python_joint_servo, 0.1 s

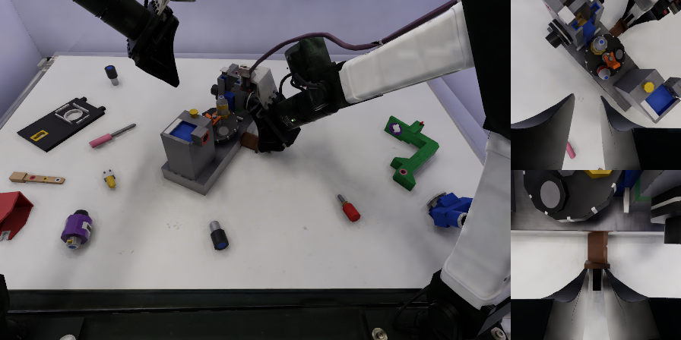R joints 25 108 62 -5 -26 -29, 377 -70 29, 34 63 -70, 89 -46 1, 18. L joints -15 118 111 -60 39 46, 425 107 168, 15 -68 -71, -94 -32 11, 33. Camera -85 -25 483, 64 -4 -76, -3 -100 3
right.servo_j([0.429, 1.890, 1.090, -0.089, -0.454, -0.509])
right.gripper.move(0.018)
left.servo_j([-0.257, 2.052, 1.944, -1.042, 0.677, 0.795])
left.gripper.move(0.033)

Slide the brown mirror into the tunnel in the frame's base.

right.servo_j([0.430, 1.893, 1.092, -0.089, -0.444, -0.507])
right.gripper.move(0.017)
